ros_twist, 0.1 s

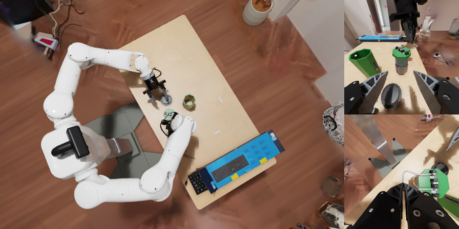R 413 -59 147, -30 19 -94, 64 77 -4, 3. L 445 106 136, 8 -86 -50, -100 -9 -1, 60. Camera 388 -162 1407, 6 12 -99, 90 -43 0

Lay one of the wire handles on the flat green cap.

right_twist: {linear: {x: 0.001, y: -0.002, z: -0.006}, angular: {x: 0.00, y: 0.00, z: 0.00}}
right_gripper: {position: 0.000}
left_twist: {linear: {x: 0.000, y: 0.000, z: 0.000}, angular: {x: 0.00, y: 0.00, z: 0.00}}
left_gripper: {position: 0.060}
